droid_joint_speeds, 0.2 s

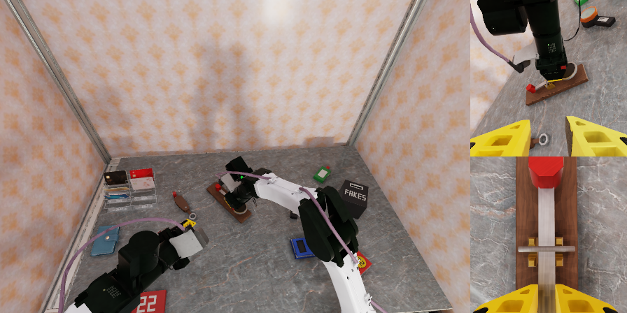R joints 32 128 100 -35 -4 -6, 445 -7 48, 33 29 -90, 64 -77 -2, 12. L joints -36 48 29 -2 -2 36, 249 106 211, 74 -57 -37, -66 -50 -56, 25. Camera -49 8 800, 69 -3 -72, -6 -100 -1

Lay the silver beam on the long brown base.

[0.00, 0.00, 0.00, -0.01, 0.01, 0.00, 0.93, 0.00, 0.00, 0.00, 0.00, 0.00, 0.00, 0.73]
